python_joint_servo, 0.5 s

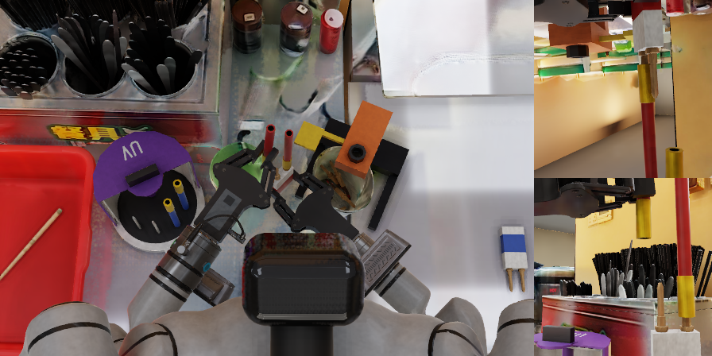R joints -28 119 -125 -85 -42 -42 36, 290 7 167, 70 72 0, 72 -70 0, 37. L joints 25 -92 151 127 -46 24 -139, 281 37 334, 80 -59 11, 58 81 6, 11. Camera -62 38 1220, 33 0 -95, -1 -100 0
right.servo_j([-0.483, 2.085, -2.184, -1.480, -0.738, -0.741, 0.620])
right.gripper.move(0.037)
left.servo_j([0.443, -1.603, 2.643, 2.223, -0.804, 0.414, -2.429])
left.gripper.move(0.011)

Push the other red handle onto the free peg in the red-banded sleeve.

right.gripper.move(0.000)
left.servo_j([0.360, -1.635, 2.673, 2.111, -0.805, 0.476, -2.500])
left.gripper.move(0.000)
